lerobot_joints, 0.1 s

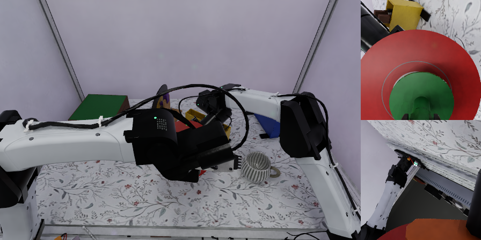R joints 38 135 119 -72 -67 51, 273 5 158, -57 73 -38, -46 -66 -59, 20. L joints -82 111 109 -67 -42 24, 175 -15 241, 69 -17 -71, -71 7 -70, 21. Camera -166 -6 654, 76 3 -65, 3 -100 -2
{"right_j1.pos": 37.7, "right_j2.pos": 134.6, "right_j3.pos": 118.6, "right_j4.pos": -72.1, "right_j5.pos": -66.5, "right_j6.pos": 50.6, "right_grip.pos": 21, "left_j1.pos": -82.3, "left_j2.pos": 111.0, "left_j3.pos": 109.4, "left_j4.pos": -67.0, "left_j5.pos": -42.2, "left_j6.pos": 24.1, "left_grip.pos": 22}

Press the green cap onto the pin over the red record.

{"right_j1.pos": 38.0, "right_j2.pos": 134.7, "right_j3.pos": 119.1, "right_j4.pos": -73.5, "right_j5.pos": -67.3, "right_j6.pos": 50.1, "right_grip.pos": 0, "left_j1.pos": -81.5, "left_j2.pos": 109.1, "left_j3.pos": 107.6, "left_j4.pos": -66.0, "left_j5.pos": -41.7, "left_j6.pos": 24.9, "left_grip.pos": 0}
